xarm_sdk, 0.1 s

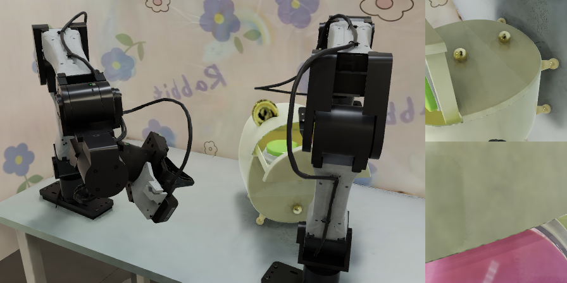R 199 -244 213, 26 13 -96, 43 -90 0, 85. L -77 -85 213, 73 -48 -49, -29 42 -86, 0. Camera -587 -455 549, 78 49 -39, 53 -85 0
right.set_servo_cartesian([198.9, -244.0, 213.2, -179.9, -17.1, 25.6])
right.set_gripper_position(738)
left.set_servo_cartesian([-77.2, -85.1, 213.0, -119.5, 9.9, -128.5])
left.set_gripper_position(0)

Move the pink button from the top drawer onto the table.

right.set_gripper_position(690)
left.set_servo_cartesian([-77.1, -85.1, 213.2, -119.5, 9.9, -128.5])
